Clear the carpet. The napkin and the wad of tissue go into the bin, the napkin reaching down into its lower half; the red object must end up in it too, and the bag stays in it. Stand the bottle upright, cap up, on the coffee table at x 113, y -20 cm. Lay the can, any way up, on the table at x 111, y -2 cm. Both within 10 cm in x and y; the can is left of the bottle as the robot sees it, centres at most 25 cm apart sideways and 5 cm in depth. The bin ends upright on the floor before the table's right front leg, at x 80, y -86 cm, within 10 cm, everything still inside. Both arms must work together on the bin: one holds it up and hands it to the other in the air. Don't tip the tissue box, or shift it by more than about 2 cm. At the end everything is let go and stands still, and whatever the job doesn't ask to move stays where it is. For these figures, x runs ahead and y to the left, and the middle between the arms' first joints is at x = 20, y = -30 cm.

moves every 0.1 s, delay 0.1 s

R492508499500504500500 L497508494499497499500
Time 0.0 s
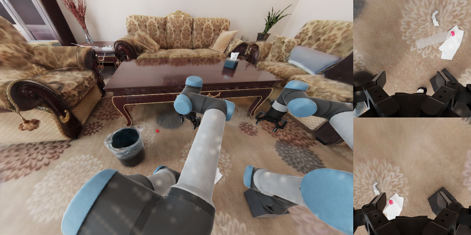C542 R639632376502600499577498436085 L515628376499600502575502434085

R483515497500507500500 L493515488498493498500
R466531494500514500500 L486530476496487497500
R452544491500520500500 L480542466494481496500
R437558489500526500500 L474557455491475495500
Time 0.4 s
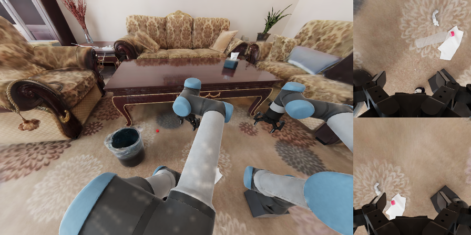C542 R636635376502600500573498432085 L513631374500600501578500438085

R426568487500531500500 L469567446489470494500
R419575485500534501500 L466575440488467494500
R415579483500535501500 L464579436487465494500
R412581482500536501500 L464582434486464495500
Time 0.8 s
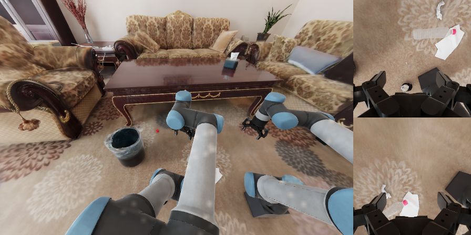C542 R619650374502600500554499416085 L506646362505600493590492457085

R411582482500536501500 L463583433485464495500
R411582481500537500500 L463583433484463496500
R411582481500537500500 L463583432483464497500
R411582480500537500500 L464583432482464498500
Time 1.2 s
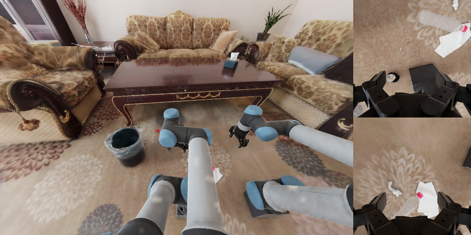C542 R598669371501600500527500404085 L497665347513598484598485487085

R412583480500537500500 L464583431482464499500
R412583480500537500500 L464583431481465500500
R413583480499537501500 L464583431481465500500
R419577481499534501500 L465582431480465501500
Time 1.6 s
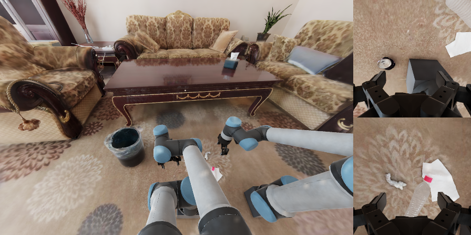C542 R576688368501600500496500400085 L488685332520595475597485519085

R424572482499532501500 L465581431479466501500
R438559485500526500500 L469575435480469502500
R451547488500521500500 L472568440482472502500
R467532491500514500500 L478555450485478502500
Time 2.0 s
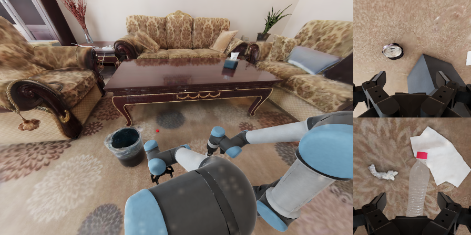C542 R558704365500600500470500405085 L479704317526590467588492547085

R481520494500508500500 L483544460488482502500
R490511496500504500500 L490529472492488501500
R496506497 L495518481494493501500
R498503498 L498510488497496500500
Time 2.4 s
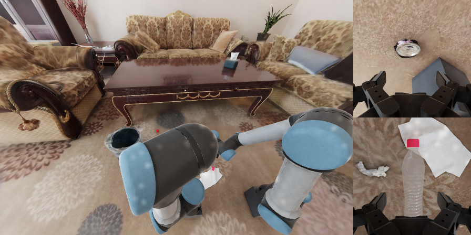C542 R552710363500600500461500408085 L474715308531587462579499561085

R499502498 L500505493
R500502499 L501503495
L501501496
L501501497
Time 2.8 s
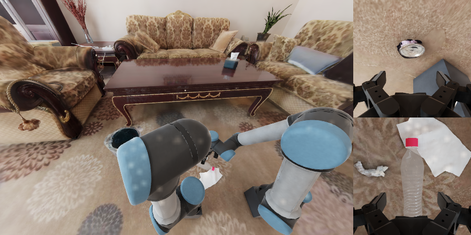C542 R552711363500600500461500408085 L473717306531587461578500563085

L501500497
hold
hold
hold
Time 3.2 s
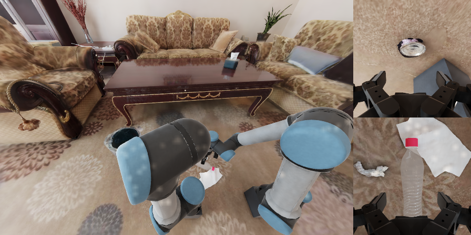C542 R552711363500600500461500408085 L473717305532587461578500563085

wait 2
R500508500
R501517500
R501533499 L500511501
R502547499 L500521501
R502554499499501500500 L500538500
